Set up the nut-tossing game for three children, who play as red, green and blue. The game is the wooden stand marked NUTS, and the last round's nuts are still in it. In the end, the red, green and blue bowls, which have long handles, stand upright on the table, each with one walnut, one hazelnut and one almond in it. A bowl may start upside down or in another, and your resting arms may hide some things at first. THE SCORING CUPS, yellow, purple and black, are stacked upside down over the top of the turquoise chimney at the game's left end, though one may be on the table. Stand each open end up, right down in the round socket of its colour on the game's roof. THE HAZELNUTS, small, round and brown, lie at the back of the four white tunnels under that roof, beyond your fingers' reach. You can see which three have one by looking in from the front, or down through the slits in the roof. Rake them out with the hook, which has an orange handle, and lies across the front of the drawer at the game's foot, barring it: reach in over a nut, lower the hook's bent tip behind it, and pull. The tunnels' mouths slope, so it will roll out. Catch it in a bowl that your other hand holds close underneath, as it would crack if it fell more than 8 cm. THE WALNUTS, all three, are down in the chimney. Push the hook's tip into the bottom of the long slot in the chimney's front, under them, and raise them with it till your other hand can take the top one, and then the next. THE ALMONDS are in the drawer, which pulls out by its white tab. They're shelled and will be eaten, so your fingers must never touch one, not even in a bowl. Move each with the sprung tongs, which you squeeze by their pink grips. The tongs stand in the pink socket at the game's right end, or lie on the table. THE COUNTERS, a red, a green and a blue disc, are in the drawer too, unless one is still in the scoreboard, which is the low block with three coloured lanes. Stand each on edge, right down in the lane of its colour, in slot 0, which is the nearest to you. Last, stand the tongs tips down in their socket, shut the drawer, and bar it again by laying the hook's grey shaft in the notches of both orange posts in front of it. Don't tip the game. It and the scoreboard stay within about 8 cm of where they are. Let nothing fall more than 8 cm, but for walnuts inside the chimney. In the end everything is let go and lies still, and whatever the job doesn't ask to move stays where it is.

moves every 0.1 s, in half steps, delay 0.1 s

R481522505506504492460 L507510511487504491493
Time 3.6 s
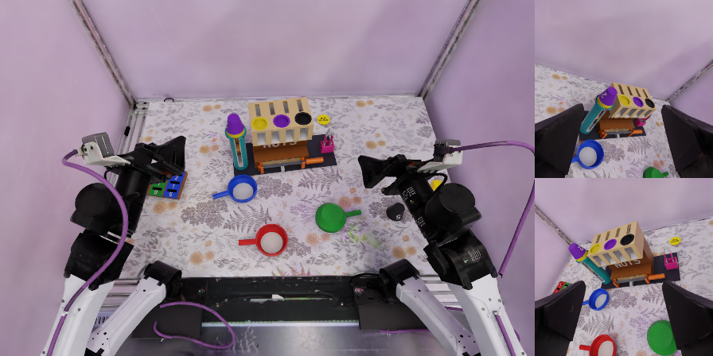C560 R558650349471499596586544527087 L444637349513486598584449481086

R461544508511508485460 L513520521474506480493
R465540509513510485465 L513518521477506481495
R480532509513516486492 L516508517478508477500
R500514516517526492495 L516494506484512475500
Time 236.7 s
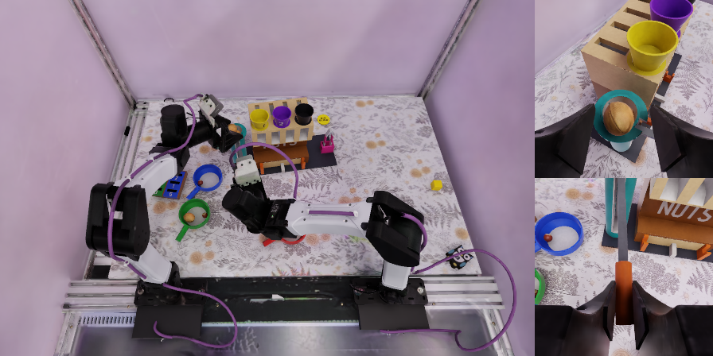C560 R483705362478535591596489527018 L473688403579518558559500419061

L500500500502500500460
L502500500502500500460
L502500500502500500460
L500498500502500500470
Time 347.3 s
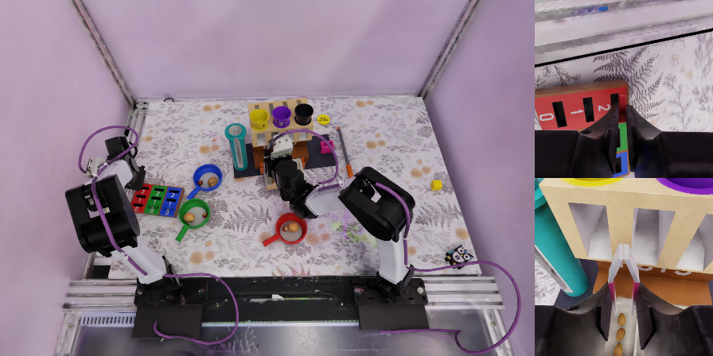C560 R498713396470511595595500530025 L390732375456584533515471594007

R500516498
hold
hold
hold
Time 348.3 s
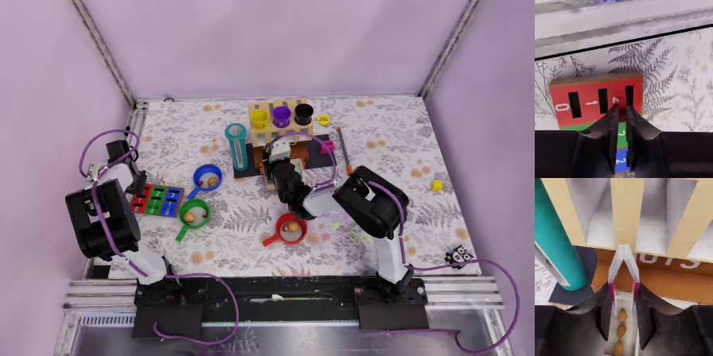C560 R497718396470514594595499531025 L392733368457585530516475596007

R498520499 L490490449495498503500
R500516500 L488492460495498505500
R502512500497500497500 L488494460
R500510500 L488492466
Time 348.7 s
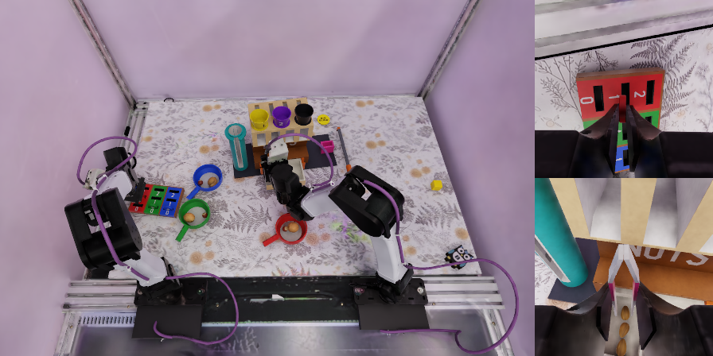C560 R496720395469515594595498531025 L392733363457586527515477596007

R500510500 L486490468
R500510500 L486490475
R500516500 L487488482
R500520500497500495500 L489488490
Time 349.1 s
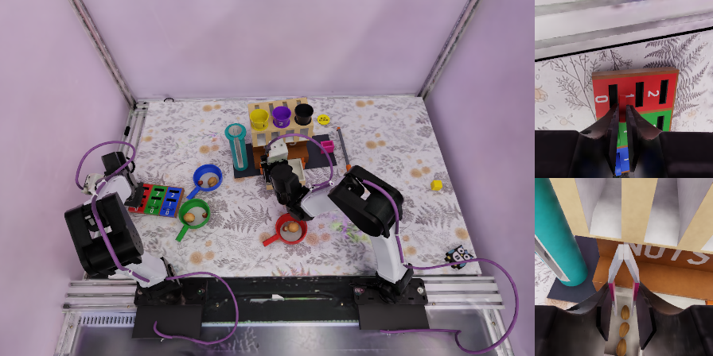C560 R496721395469515594595497531025 L391734359456586526515478596007

R500518502 L490488492
R498512500 L492488494
R500508500 L492488494
R500506500 L492488494
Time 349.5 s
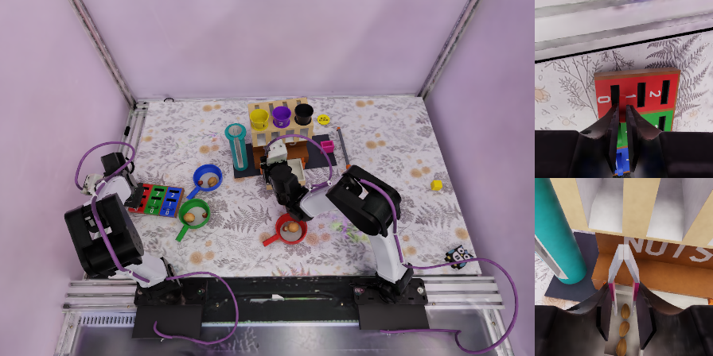C560 R496722396470516594595497531025 L391733359456586527515478596007

R502508500 L495492495
R502508500 L497498495
R502508500 L499502496
R502506500 L499502496
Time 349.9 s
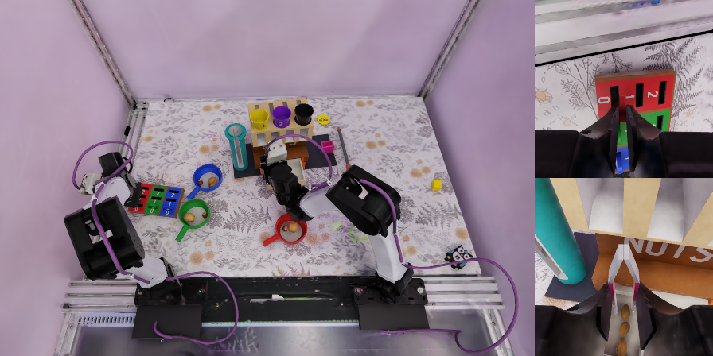C560 R496722396470516594595497531025 L390732359455585528515477596007

R502504500 L499502496
L501502496
L501502496
hold
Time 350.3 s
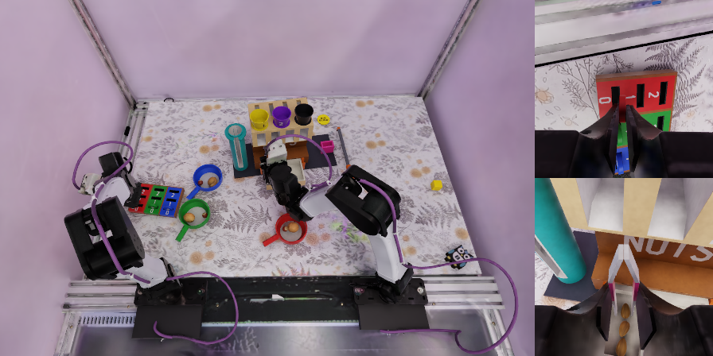C560 R496723396470517594595496531025 L390732359455585527515477596007

hold
hold
hold
hold
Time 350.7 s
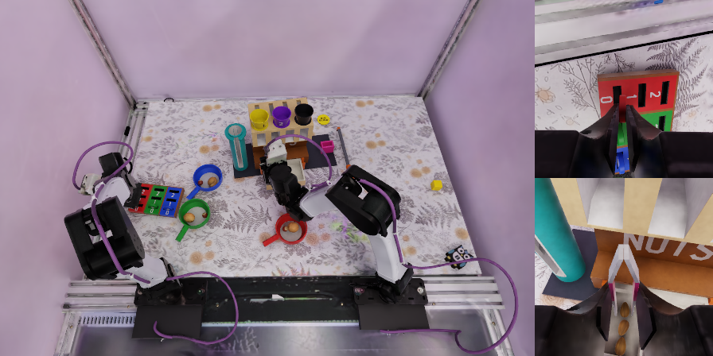C560 R496723395470517594595496531025 L390732358455585527515478596007

hold
L497504497500498498500
L492508494500496498500
L494508493
L497512495497498497500
L500514500
L500514502497500497500
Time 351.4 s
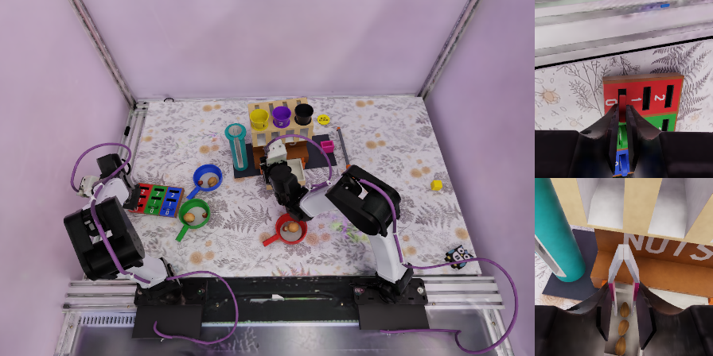C560 R496723395470517594595496531025 L389732357455585525513478597007

L502516500495500497500
L502516500495500497500
L500514500
L500516502495500497500
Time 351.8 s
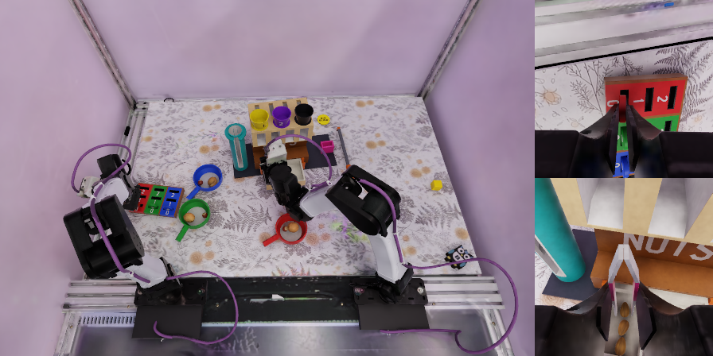C560 R496723395470517594595496531025 L389733357455586524513480597007

L500516502495500497500
L500516502
L500516502
L500516502
L500516502
L500516502
L500516502
L502514500495500497500
L501504496
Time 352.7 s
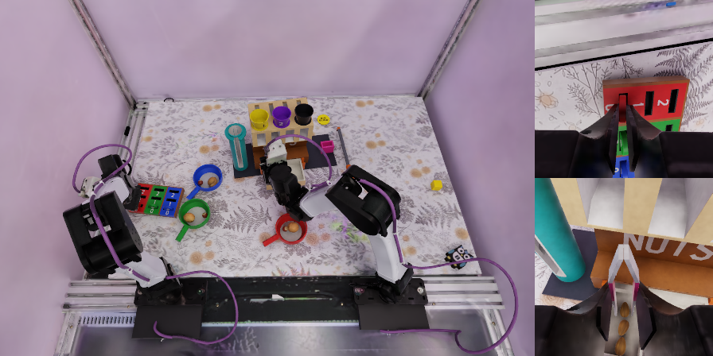C560 R496723395470517594595496531025 L389735357456586524513480597007

L501500496
L501500496
L501500496
L501500496
L501500496
L501500496
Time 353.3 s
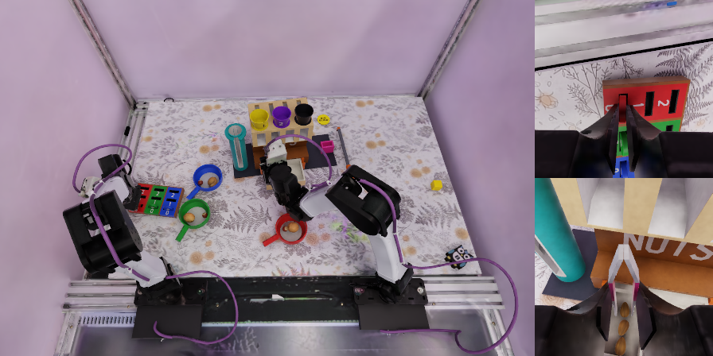C560 R496723395470517594595496531025 L389735357456587523513481597007

L503500495
L501500496
hold
R500500500500500502487 L502502491492498500500
R500500500500500502487 L501502487484496500500
R500500500500500502489 L501502487480496501500
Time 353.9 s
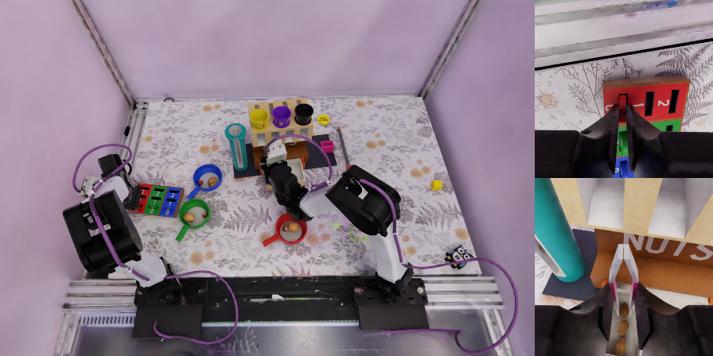C560 R496723395470517594595496531022 L389735357457587522513482598007

R500500500500500502490 L501502487478496503500
R500500500500500502490 L501498496483498506500
L501496506487500505500
R504484499498502499490 L501494506493500504500
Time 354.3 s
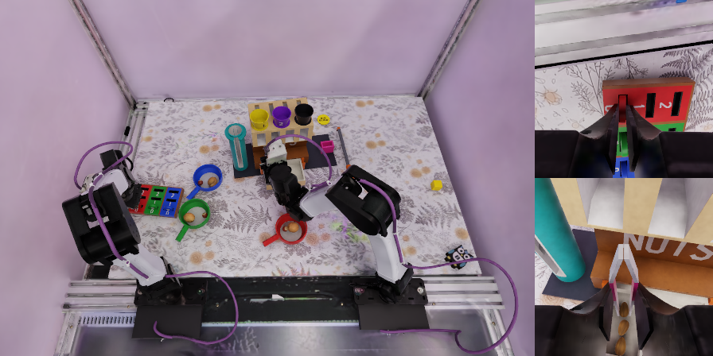C560 R496723395470517594595496531022 L389736357457589514512491599007

R510470498495504495490 L499494504
R501450485495508495490 L499492504499500504515
R490430476498510499490 L499492504501500506515
R465434459501508504490 L499492506501500506512
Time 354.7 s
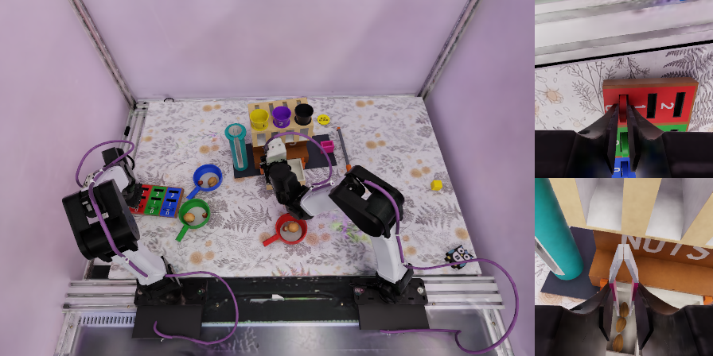C560 R497720395472520594595494530022 L389736356457590510512495599020

R445454443501504506490 L499492513505500505500
R439482435499504504490 L498492515505500505500
R461496452 L495492514507500504500
R462498456500502502490 L498482507503500503500
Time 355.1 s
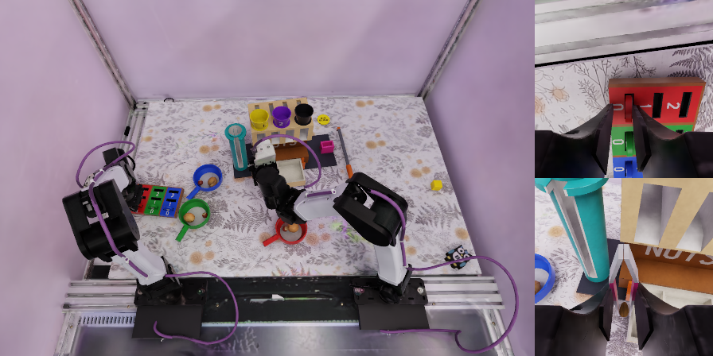C560 R486713386469516594595496532022 L389736356456589509512496599021

R460504456500496502490 L500470502502502500500
R445506445500490502490 L503460497500502498500
R447506451501490504490 L505460497
R442506448503486503490 L504454501502506501500
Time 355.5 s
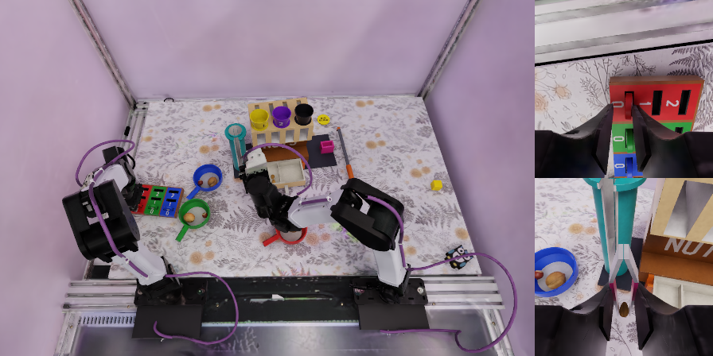C560 R478712378464515592593497537022 L389733355456590508513497599021

R443506450503484505490 L504452507505512503500
R436506441503480505490 L498446511507514504500
R445504452503482505490 L499452513509514504500
R440506447503480503490 L499450515512520507500
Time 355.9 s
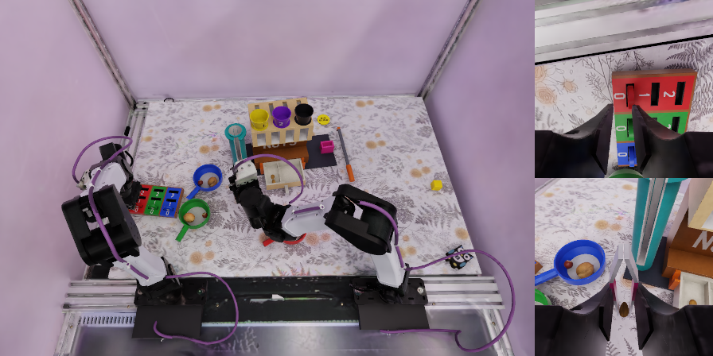C560 R472712372457513590590499543022 L389729355456589509515497599021

R437508443505478503490 L503450514513528509500
R431510437504476501490 L505448513515534509500
R424512426504472501490 L509448510515538509500
R424510424504470501490 L512454507512540507500
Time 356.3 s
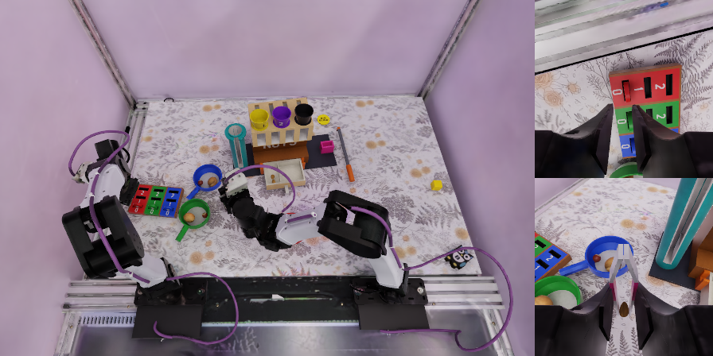C560 R462713362447511584585500553022 L388721356452586519527494596021

R422506426507470502490 L518462506510542506500
R444504450504478501490 L518478506507534502500
R444508448504478501490 L520478505507536502500
R441510442504476501490 L521474503509538502500
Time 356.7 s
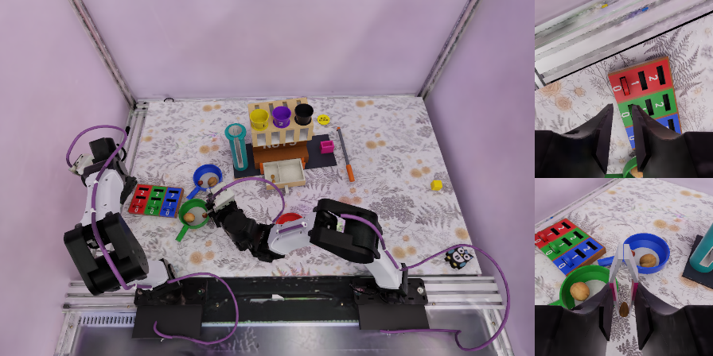C560 R453713353437508577578500563022 L389715356451583528541493591021

R435512438505474503490 L521468503509540504500
R450514448504478501490 L525454502512548505500
R471512466504484499490 L525446502512554507500
R486506487502492500490 L527440500513558509500
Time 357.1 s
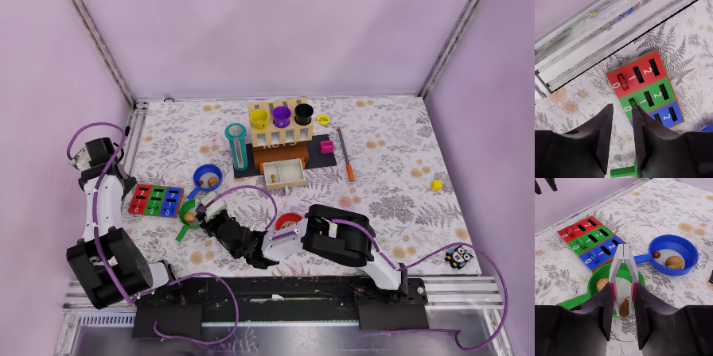C560 R446714345430506571571500570022 L390708356454579539557492582021

R492502494 L524434498513560511500
R493504496 L523430501513562511500
R495506495 L524426504513564511500
R495506497 L523420509515564513500
